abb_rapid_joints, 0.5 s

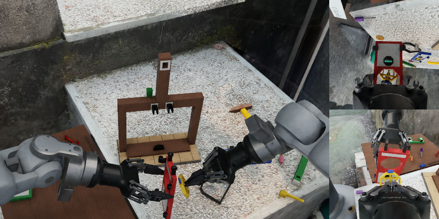R joints -138 -33 99 88 60 -7 -68, 476 -132 160, -4 76 -65, 99 10 5, 3. L joints 148 42 -98 -100 92 -7 -32, 470 -83 165, 5 -92 -39, 99 10 -11, 70. Camera 2 3 869, 71 -10 -69, -7 -100 7
T_ROB_R: MoveAbsJ [-138.3,-33.3,98.6,88.2,60.1,-7.4,-67.9], vmax, fine, tool0;
T_ROB_R: g_MoveTo 3.1;
T_ROB_L: MoveAbsJ [147.6,41.5,-97.5,-100.4,92.3,-7.1,-31.6], vmax, fine, tool0;
T_ROB_L: g_MoveTo 69.8;

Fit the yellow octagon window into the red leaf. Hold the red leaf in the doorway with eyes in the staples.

T_ROB_R: MoveAbsJ [-138.8,-30.6,98.9,88.4,64.2,-10.5,-66.6], vmax, fine, tool0;
T_ROB_R: g_MoveTo 0.0;
T_ROB_L: MoveAbsJ [150.8,45.1,-98.8,-94.3,96.8,2.4,-37.1], vmax, fine, tool0;
T_ROB_L: g_MoveTo 28.4;
